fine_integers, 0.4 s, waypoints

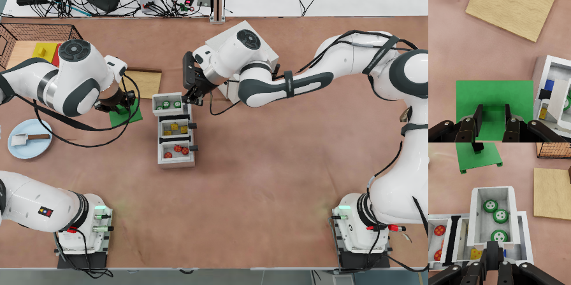R 392 128 205, -4 57 -82, 100 7 0, 17. L 341 357 221, 10 3 -99, 31 -95 0, 32. Camera -90 27 1044, 34 0 -94, 0 -100 0
39199,12752,20508,-18038,-19262,-5678,1673,34054,35684,22092,-30861,-4918,-1568,3212

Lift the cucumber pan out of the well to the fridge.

39173,12769,20495,-18035,-19258,-5664,16,34454,33128,22086,-30970,-4839,-1795,3
